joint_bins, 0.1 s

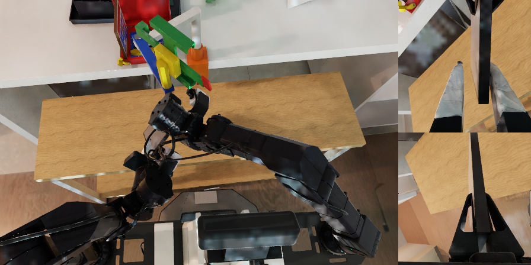R joints 59 134 -112 31 -12 85, 310 115 29, 50 40 -77, -33 -73 -59, 9. L joints -56 100 -11 -52 44 11, 256 158 19, 93 -9 -36, -31 -74 -60, 25. Camera 6 55 705, 38 -3 -93, -6 -100 0

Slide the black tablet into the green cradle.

128 128 127 128 128 128 0 128 127 128 129 128 128 64
